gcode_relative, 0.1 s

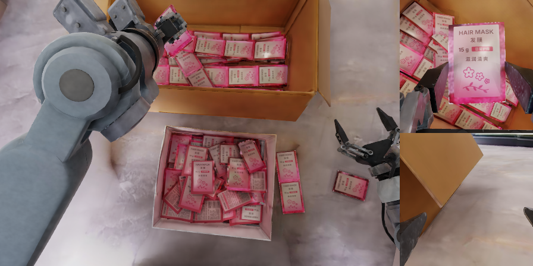R 429 -346 128, 94 25 -25, 27 -96 2, 101. L 568 82 257, 62 -13 -77, 42 -78 47, 59. Camera 302 1 713, 14 4 -99, 1 -100 -4

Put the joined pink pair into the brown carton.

T2 G91 G1 X6.2 Y-4.3 Z-24.7 A0.0 B1.6 C0.2 S47.7
